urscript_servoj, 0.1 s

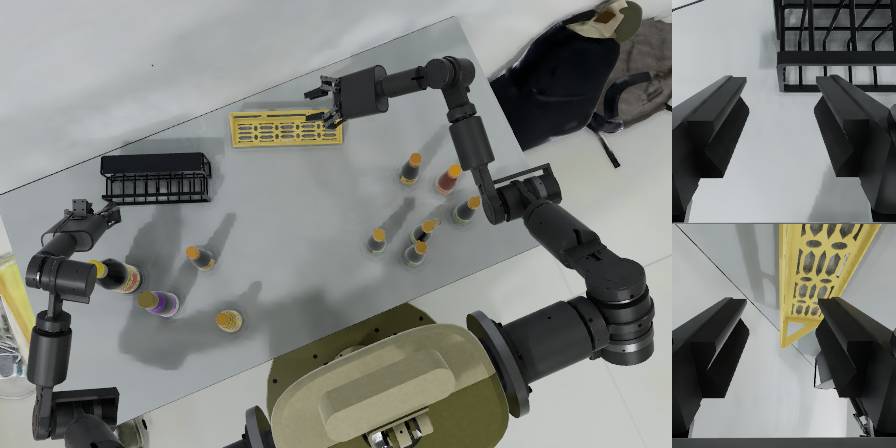R joints -54 87 94 -62 44 79 100, 626 -125 99, 34 65 -68, -93 33 -14, 39. L joints -117 -65 120 -102 -29 82 -14, 588 391 101, 47 -18 -86, -34 -94 0, 38. Camera 121 34 1503, 17 -7 -98, -39 -92 0
servoj([-0.9406, 1.5235, 1.6363, -1.0780, 0.7618, 1.3814, 1.7498]) # right
rq_move(127) # right
servoj([-2.0352, -1.1425, 2.0975, -1.7859, -0.4980, 1.4369, -0.2477]) # left
rq_move(131) # left

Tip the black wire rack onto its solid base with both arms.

servoj([-0.9560, 1.5439, 1.5729, -1.1686, 0.6811, 1.3696, 1.8001]) # right
rq_move(124) # right
servoj([-2.0370, -1.1575, 2.1057, -1.7394, -0.4900, 1.4056, -0.2321]) # left
rq_move(124) # left
